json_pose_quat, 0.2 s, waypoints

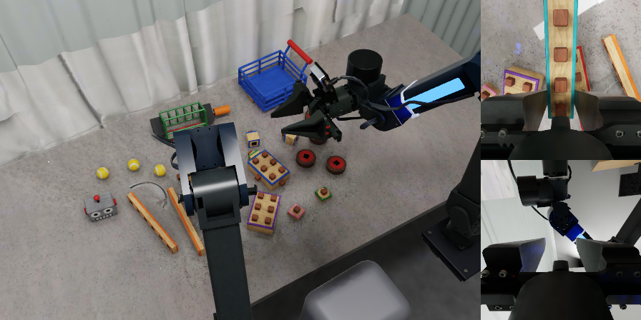R 315 -18 333, 13 99 -2, -99 13 11, 45. L 321 113 90, -10 -17 -98, 51 84 -19, 31. Camera -169 354 1037, 51 -29 -81, -51 -86 -1
{"right": {"position": [0.315, -0.018, 0.333], "rotation": [0.498, -0.441, 0.563, 0.491], "gripper": 0.045}, "left": {"position": [0.321, 0.113, 0.090], "rotation": [0.023, -0.268, -0.958, 0.095], "gripper": 0.031}}

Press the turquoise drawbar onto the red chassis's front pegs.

{"left": {"position": [0.320, 0.127, 0.079], "rotation": [0.010, -0.196, -0.980, 0.035], "gripper": 0.000}}
